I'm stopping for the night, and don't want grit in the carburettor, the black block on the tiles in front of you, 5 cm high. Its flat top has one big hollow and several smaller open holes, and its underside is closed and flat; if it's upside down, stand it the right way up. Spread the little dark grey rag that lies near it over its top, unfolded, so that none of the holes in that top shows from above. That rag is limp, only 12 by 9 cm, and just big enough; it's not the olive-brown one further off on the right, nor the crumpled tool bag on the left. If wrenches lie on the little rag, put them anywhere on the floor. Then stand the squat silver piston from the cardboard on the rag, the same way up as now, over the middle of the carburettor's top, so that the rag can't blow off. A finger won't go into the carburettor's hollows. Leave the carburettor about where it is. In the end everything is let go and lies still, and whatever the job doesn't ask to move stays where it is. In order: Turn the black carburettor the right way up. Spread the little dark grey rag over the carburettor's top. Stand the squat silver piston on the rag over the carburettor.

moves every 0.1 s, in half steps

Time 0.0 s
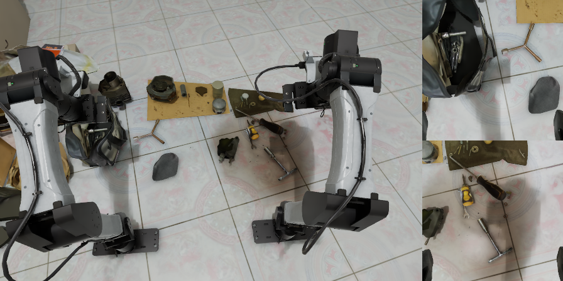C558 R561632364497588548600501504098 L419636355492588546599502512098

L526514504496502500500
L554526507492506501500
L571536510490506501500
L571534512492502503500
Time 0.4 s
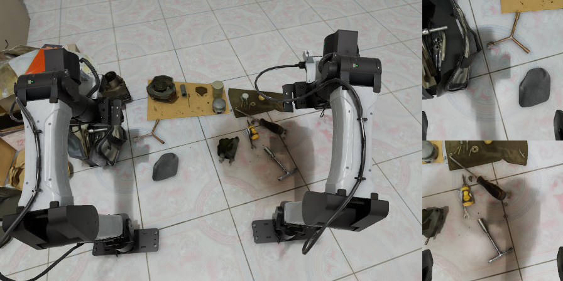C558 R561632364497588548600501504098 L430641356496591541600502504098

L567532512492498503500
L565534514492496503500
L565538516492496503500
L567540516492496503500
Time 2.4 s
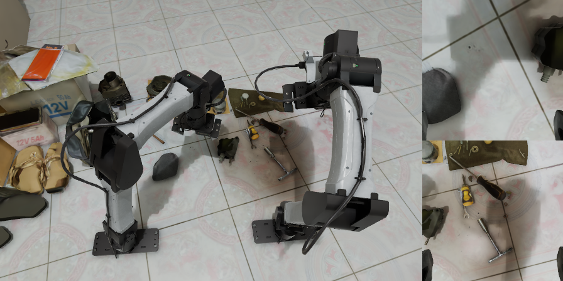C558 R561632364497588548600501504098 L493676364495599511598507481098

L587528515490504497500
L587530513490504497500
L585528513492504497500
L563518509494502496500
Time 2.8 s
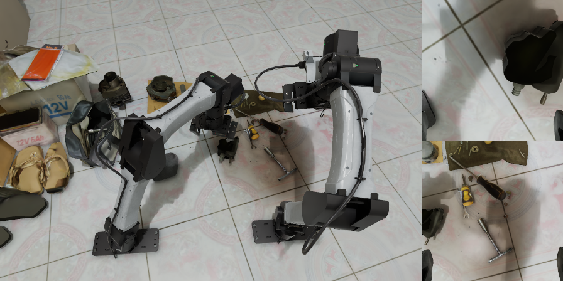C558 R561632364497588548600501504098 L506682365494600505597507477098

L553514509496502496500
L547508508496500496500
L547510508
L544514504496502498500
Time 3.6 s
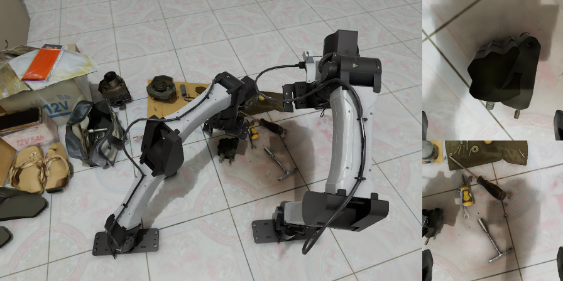C558 R561632364497588547600501504098 L515686367494600501596506474098

L528508504
L528508502498500498500
L522504500
L518502500
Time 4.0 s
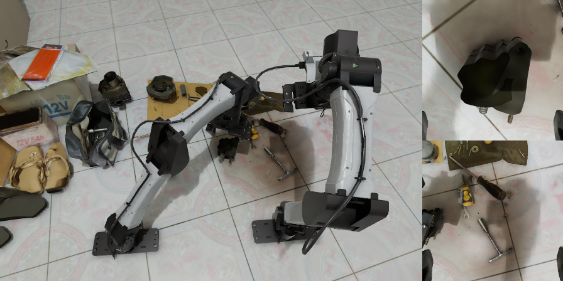C558 R561632364497588547600501504098 L518687367494600500596506474098

L512502499
L510500499
L510500499
L510500499
L510500501
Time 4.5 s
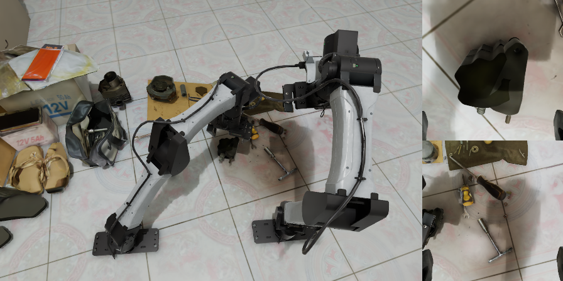C558 R561632364497588547600501504098 L518687367495600500596505474098

L506500501
hold
hold
hold
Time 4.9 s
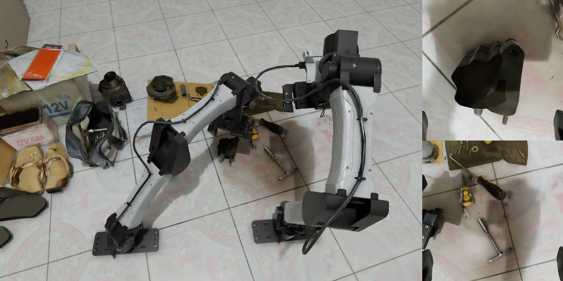C558 R561632364497588547600501504098 L519687367495600500596504474098

hold
L494526499
L490548497
L485546493498502502500
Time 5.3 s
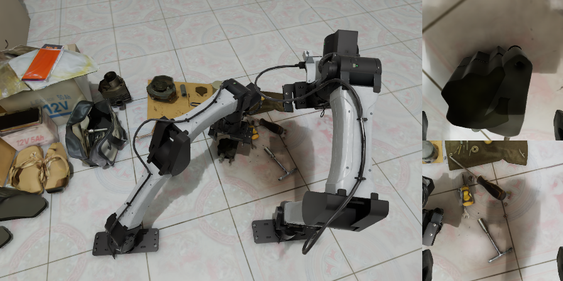C558 R561632364497588547600501504098 L519696367493600497596506474098

L485518493
L494496501507502493500
L494492501507502493500
L494482501506502495500
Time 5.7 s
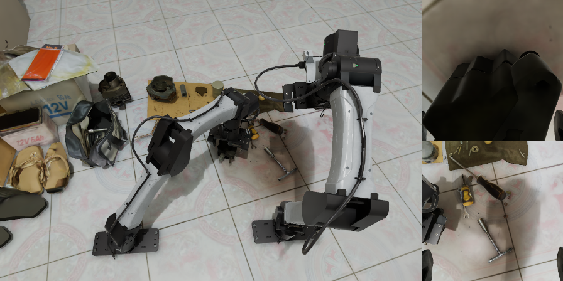C558 R561632364497588547600501504098 L518702366492600497596507474098

L494482501506502495500
L496482504507502493500
L494484503506502495500
L494482503506502495500
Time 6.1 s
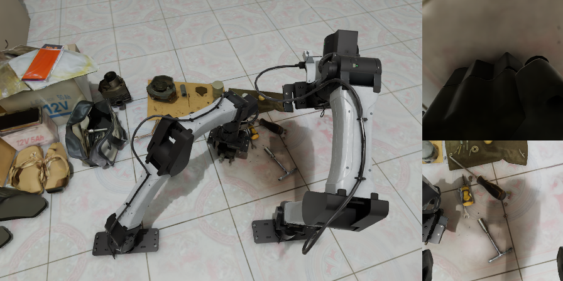C558 R561632364497588547600501504098 L518705365492600496596507474098

L496482504506502495500
L496482504506502495500
L496476504506502495500
L496472504506502495500
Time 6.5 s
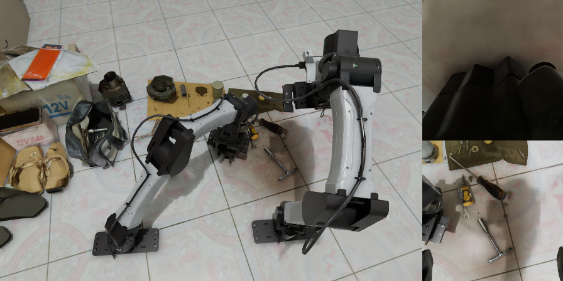C558 R561632364497588547600501504098 L518708365492600496596507474098

L496470506506502495500
L496470506506502495500
L496468506506502495500
L496470506506502495500
L498470506506502495500
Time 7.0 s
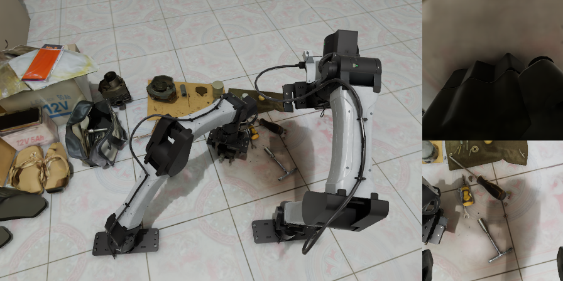C558 R561632364497588547600501504098 L518707365493600497596506474098

L500478504504502496500
L498492502
hold
L498506500
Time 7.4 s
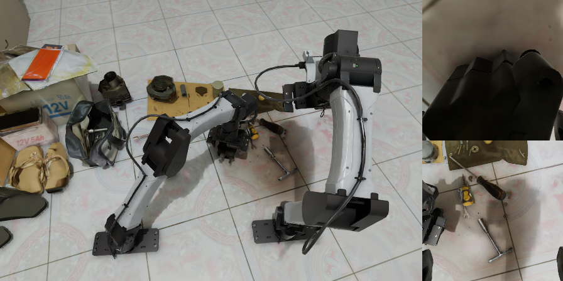C558 R561632364497588547600501504098 L518703366495600499596505473098

L498504502
L498504502
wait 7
L498502502500500500460
L500502500500500500460
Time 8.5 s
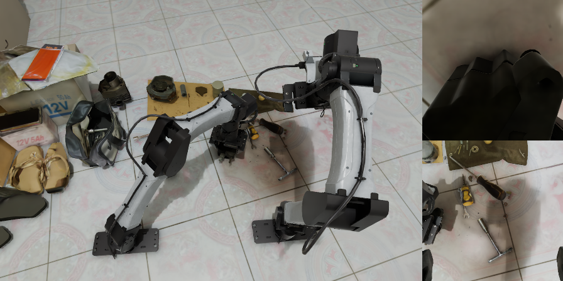C558 R561632364497588547600501504098 L518703366495600499596505473078

L500502500500500500460
L500502500500500500460
L500502500500500500460
L500502500500500500460
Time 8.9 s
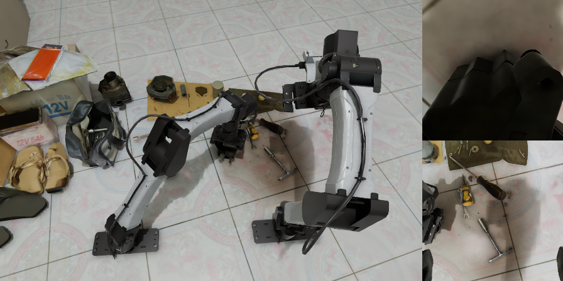C558 R561632364497588547600501504098 L518703366495600499596505473072

R480518502486508521500 L500474500
R461536505474514542500 L500448500
R443548511465522559500 L498428506507504491490
R435544515466526569500 L501420516518508477490
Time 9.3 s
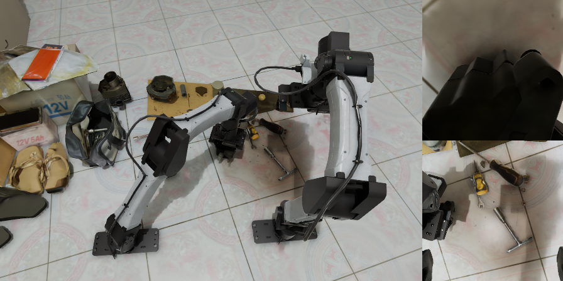C558 R557638364488592536599514498098 L516701364493600497596506472072

R431540512466528573500 L485420517531516461490
R427542508463530577500 L473406512541524445490
R425544508459530579500 L465402507545530438490
R425544508459530581500 L462410501545536438490
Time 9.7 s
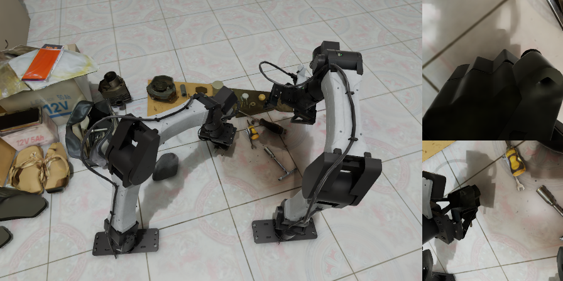C558 R549647366461589521587544479098 L512693369518597518593490465072

R423538512459530579500 L464428495543540439490
R420534515461530579500 L469438489541544439490
R412524519464526573500 L475438488541546437490
R404518518466524565500 L481430488544548435490
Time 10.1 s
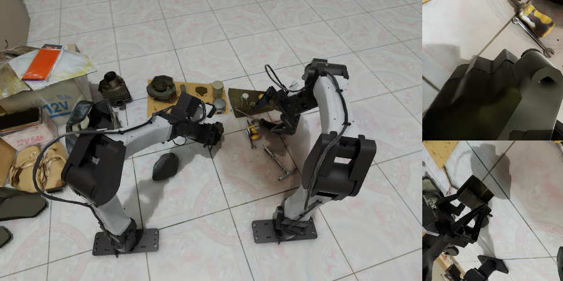C558 R538657369432572513560565454098 L501686372553576538579472446072

R392512517469520560500 L485424485548548434490
R381508512467518557500 L487420483548550432490
R379506508463518555500 L488422475548552432490
R381504504459518555500 L486422473548554432490
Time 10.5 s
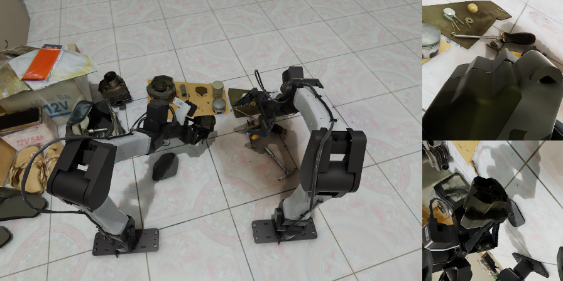C558 R522663376417555515540574446098 L494677375579539547559469426072

R386502498455518552500 L487430467544556433490
R388500493451516552500 L483454462535558439490
R425492484455512538500 L494488455507548460490
R462490473456506522500 L504514456479538482490
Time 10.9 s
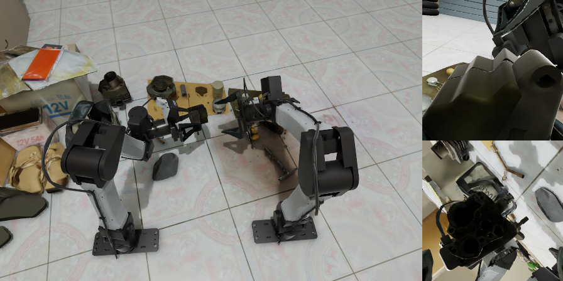C558 R507666378409539516521575437098 L489668375592502538538481409072

R486484481473504514500 L511508465479526492490
R489482487489500509500 L510492479492516495490
R491482487495496508500 L507494489496510498490
R491482485499494506500 L505496492498508498490
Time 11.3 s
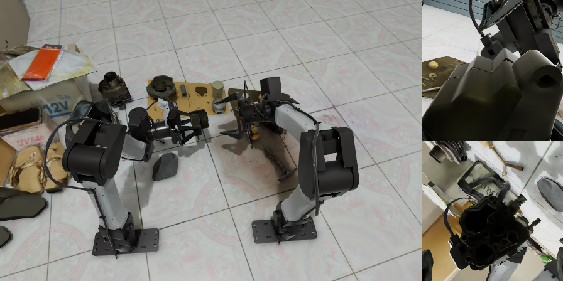C558 R506666377408537514516567427098 L489669371596502529529472408072

R493484489502494504500 L504496494498506498490
R495488492 L504496498
R496494498 L502496502
L502496504
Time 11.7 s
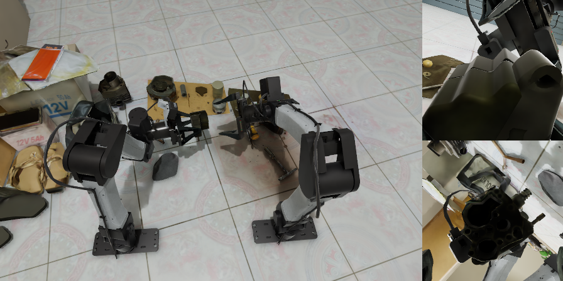C558 R506664376407535512516567427098 L489669370596502527527470408072

L502496504
L502494504
L502494504
L502494504
R502498504 L502494504
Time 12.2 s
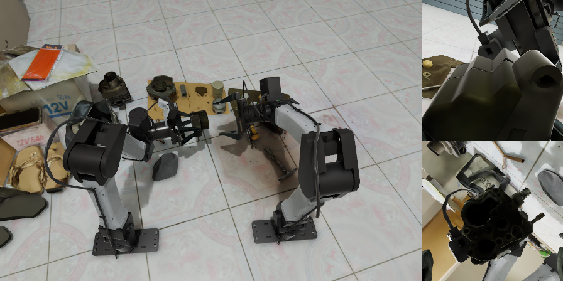C558 R506664376407535512516567427098 L489669370596502527527471408072

R500498504 L500496504
R500498504
R500496504
R500496504
R500498504
R500496504
R500498504
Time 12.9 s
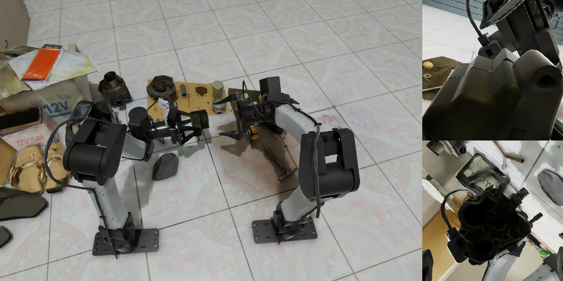C558 R505664376407535512516567428098 L490669370596502527526471408072

hold
hold
hold
R480506502
R462512501
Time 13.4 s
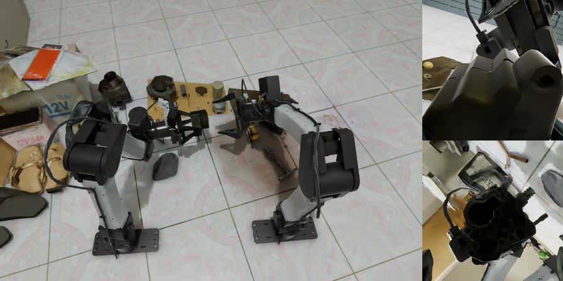C558 R503663376407534512517571431098 L490669370596502527526471408072

R466518497494502499500
R472534496484506497500
R476544498482508496500
R476552496482506496500
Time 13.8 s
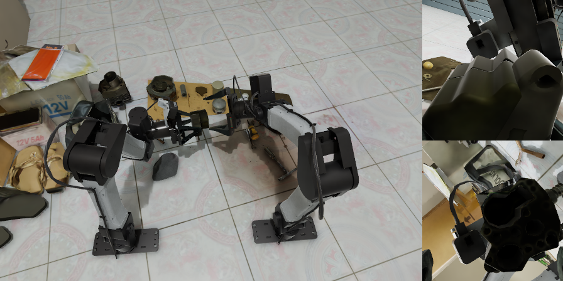C558 R497660378406531513516574435098 L489669370596502528527471408072

R487558493478508494500
R489558491478506494500
R487556489480504494500 L504498496
R483558487480502494500 L506496495
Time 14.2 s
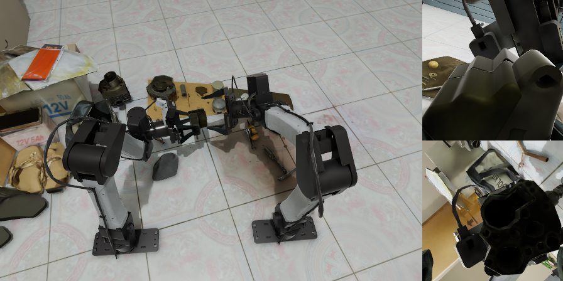C558 R496661379406531515514574434098 L488669372595502530529471409072

R479560484480502494500 L509496493
R475562482480500494500 L511496489
R474564478480500494500 L513496487502508500490
R487556483480502494500 L511496487502508500490
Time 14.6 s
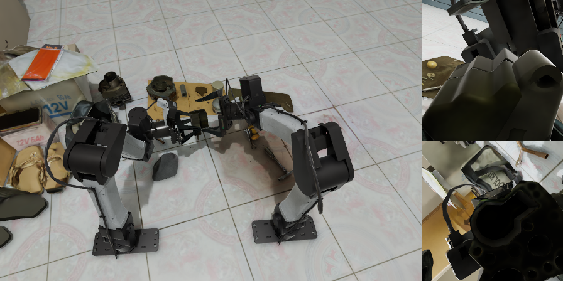C558 R491663378406532513515573433098 L489669371596502528528471408072

R505548492483506493500 L502496494
R507546493484504495500
R507544493486504495500
R507542491486504495500
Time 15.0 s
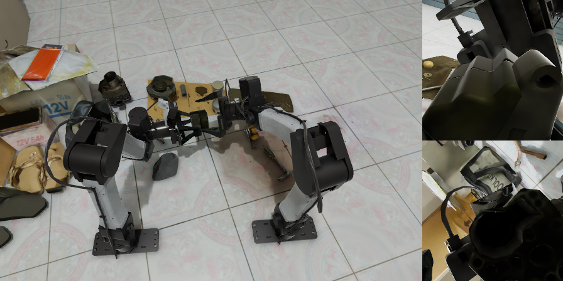C558 R491664378406532513515572432098 L489669370596502527527471408072

R507540491486504495500 L498496502
R507536493488504495500
R504524496492502497500
R502512498
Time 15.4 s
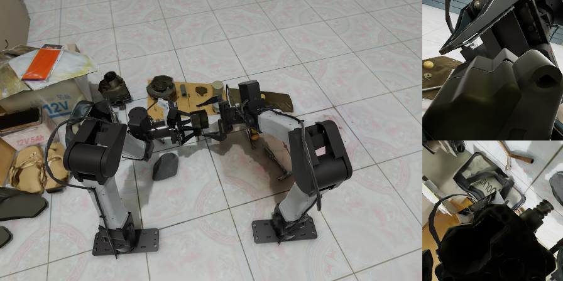C558 R491669377407535512516568428098 L489669370596502527527471408072

hold
hold
hold
R500500500500500500460
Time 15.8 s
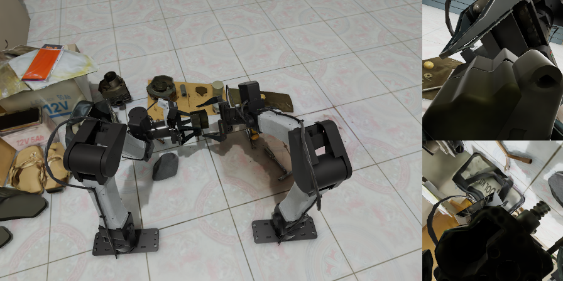C558 R491669377407535512516567428098 L489669370596502527527472408072

R500500500500500500460
R500498500500500500460
R500500498500500500460
R500500498500500500460
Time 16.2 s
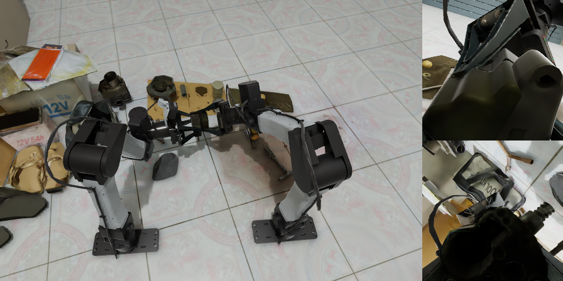C558 R491669377407535513516568428063 L489669370596502527526471408072

R500500498500500500460
hold
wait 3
L500498500502498500524
L500498500502498500524
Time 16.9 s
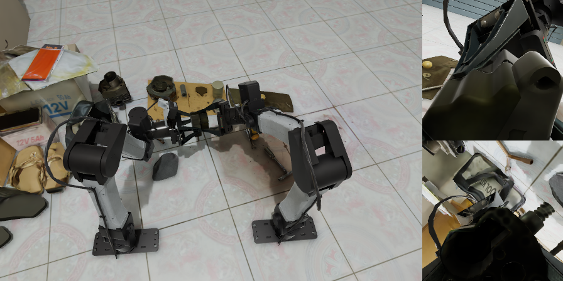C558 R492670377408536513516567427063 L489668370596501527526473407084

L500498500500498500520
R496482504 L500518500494498501500
R494476503504496504490 L500528500490500501500
R494478503504496504490 L500528500490500501500
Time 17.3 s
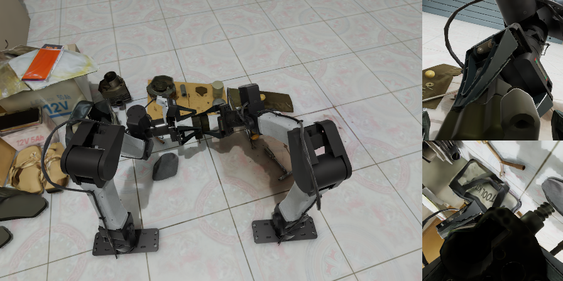C558 R492672377408538513516565426063 L489665370596500527526476407094

R494476503504496504490 L459530488490500501500
R494476503506496504490 L418528477490500501500
R496476506506496504490 L412536472494496528500
R496480504506498504490 L432538468499494554500
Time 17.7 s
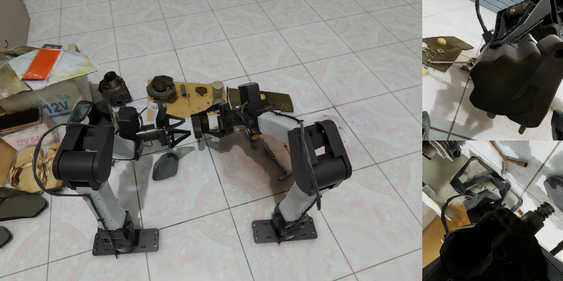C558 R492671377408537513516566427063 L479673371594510532533458415094

R510498499516492479490 L463498469546502574500
R527518492528486454490 L468474503581506585500
R536522497549478438490 L463502513570512592500
R542522508566472431490 L463524513548516592500
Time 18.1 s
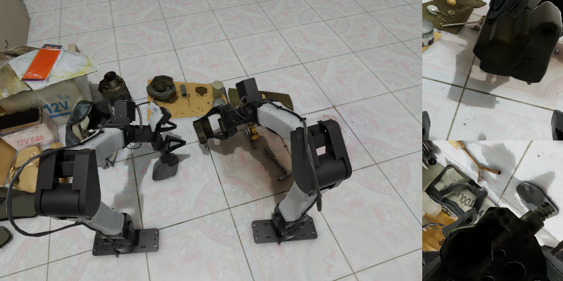C558 R495674373417555506536562430063 L474677363582548531545480413094

R545526510570470428490 L465532511530526591500
R551530510569470424490 L463532509518534590500
R557530509567472421490 L461536511509538587500
R561526511563474419490 L461546509501538586500
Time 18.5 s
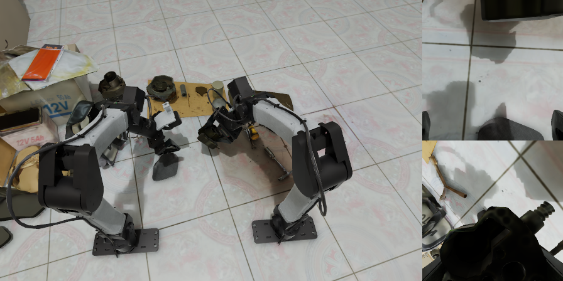C558 R498678371436576510564560452063 L470681362561576522536498407094

R565524512561476417490 L459548507497536586500
R569526512559478415490 L457544504493536586500
R575526510560478413490 L456546502491534586500
R584534505556482410490 L456550502489532587500
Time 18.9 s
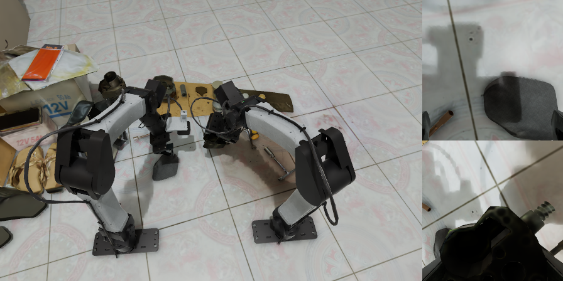C558 R502681370466590527590539482062 L464690360521598505512503401094

R588550499550486410490 L463572505495522562500
R590560502548488412490 L471590510499512538500
R582580505536496433490 L478568502498504518500
R572596506524502452490 L483546485491500511500
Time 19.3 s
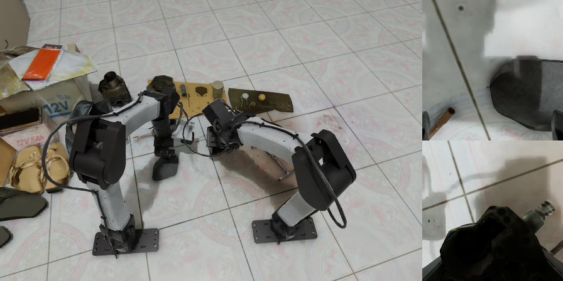C558 R506689369488589543599515497062 L460699362501600505504505400094

R564576503515506465490 L491524485494500505500
R559556495507506468490 L495518488
R551532494504506474490 L497518488
R544522500506506476490 L497516486494500501500
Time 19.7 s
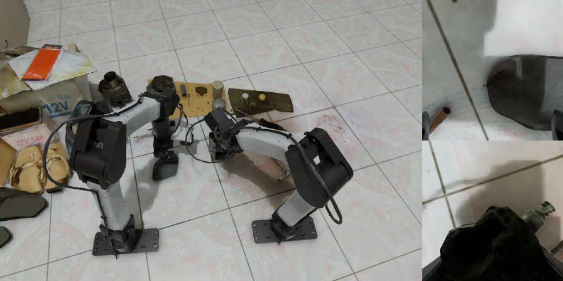C558 R508695369492589545599510497062 L459701361499600504504504400094

R542522500506508478490 L499512490
R542522500506508478490 L501510494
R538520499506506480490 L500508496
R530512501505506484490 L500506498
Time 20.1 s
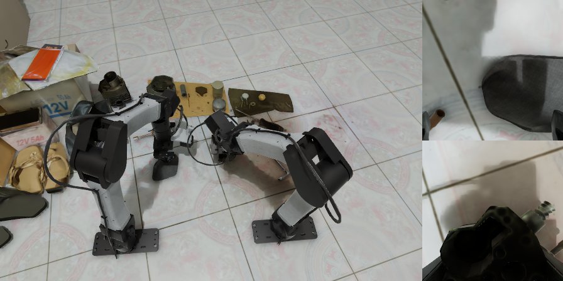C558 R511697368497589545600505496062 L459702360499600503504503400094

R520502504505504490490
R512498505504504494490
R506498502
hold
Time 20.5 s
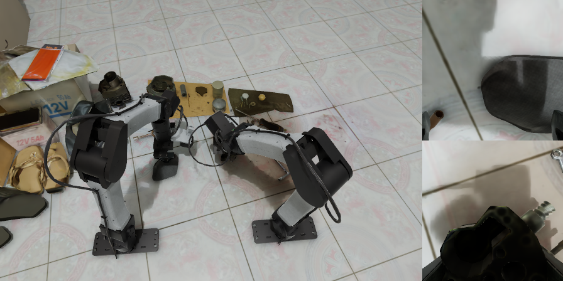C558 R513698369502588547600501495062 L459702360499600502504503400094

hold
hold
hold
R498506500
R498512500
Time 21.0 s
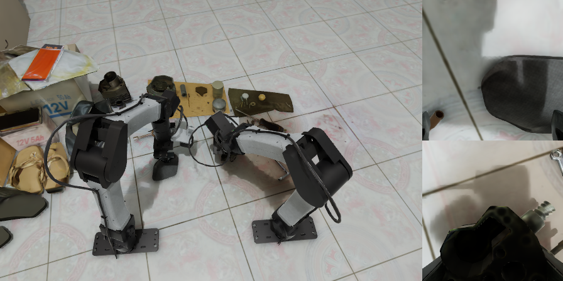C558 R513698369502588548600500494062 L459702360499600502504503400094

R498516500
R500516498
R500514498
R500512498
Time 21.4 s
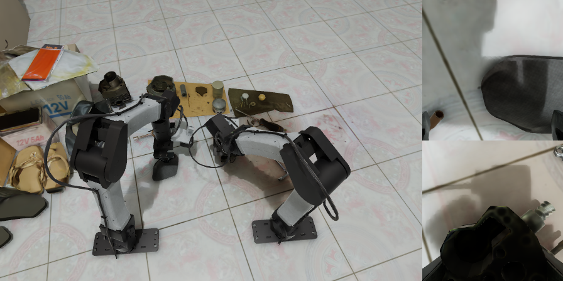C558 R513700369502588548600501494062 L459702360499600502504503400094

R500512498
R500514498
R500514498
R498514498
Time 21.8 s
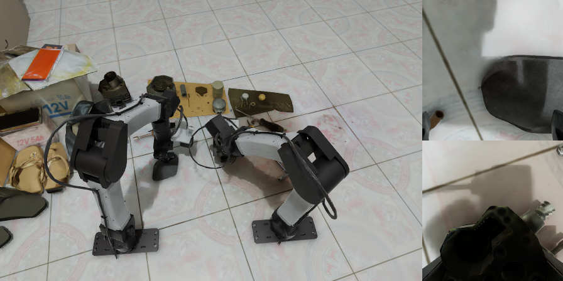C558 R513701369502588548600501494062 L459702360499600502504503400094

R500516496
R502520494
R505524492
R505526490494500498490
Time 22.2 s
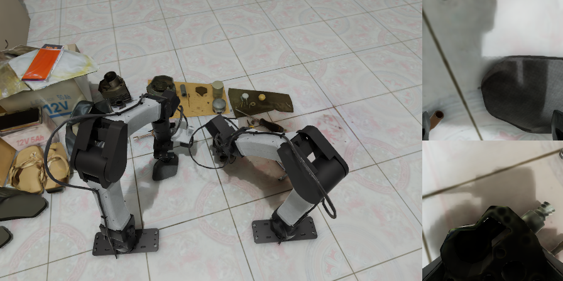C558 R513701370501587550600502494062 L459702360499600502504502400095

R505530490492500497490
R507532489492500495490
R500500500500500500490
R500500500
